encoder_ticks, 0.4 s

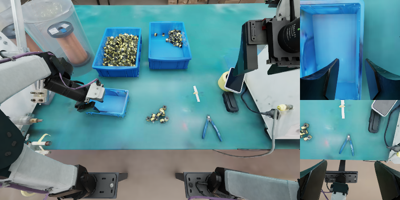R joints -10 86 111 -87 -5 -10, 277 -273 307, 47 -1 -88, 2 -100 2, 87. L joints 14 102 72 -73 37 115, 291 222 78, -3 -62 -78, -99 11 -5, 47. Camera 51 -3 550, 49 1 -87, 0 -100 -1
1932,3023,3307,1057,1996,1930,87,2203,3203,2863,1223,2465,3354,47

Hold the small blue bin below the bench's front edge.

1932,3023,3307,1057,1996,1930,87,2199,3209,2861,1175,2488,3362,46
